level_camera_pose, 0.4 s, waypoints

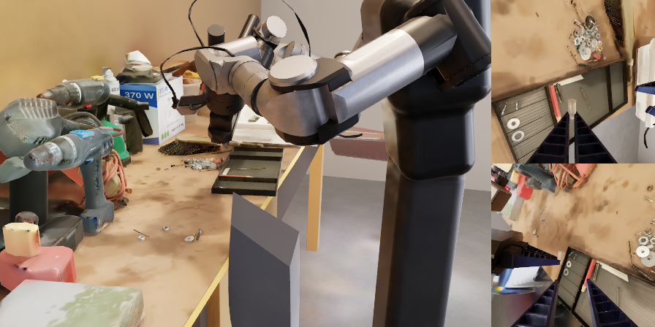R -36 312 1323, -38 60 -70, -27 66 70, 35. L -47 355 1232, -8 78 62, 24 -59 77, 8. Camera 459, 0 31 95, 100 0 0
R491578581462560430473566570035 L488589558492578562524441577008

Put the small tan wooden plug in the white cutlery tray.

R490579580473558423477574564035 L490586564491568573524431568000
